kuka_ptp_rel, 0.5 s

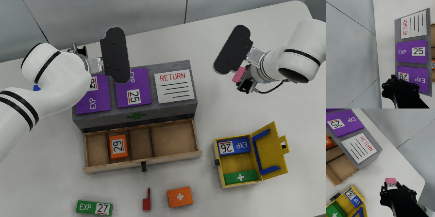R joints 67 74 -156 -69 77 53 0, 473 -236 116, 33 -3 -94, 72 -64 27, 39. L joints -82 -88 157 47 97 49 -134, 559 128 160, 46 -4 -88, -88 6 -47, 0. Camera 164 37 900, 33 -7 -94, -22 -98 0

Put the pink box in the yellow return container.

R: PTP_REL {A1 5.42, A2 3.54, A3 -1.82, A4 1.89, A5 2.38, A6 8.48, A7 -4.03}
R: GRIP(34.7)
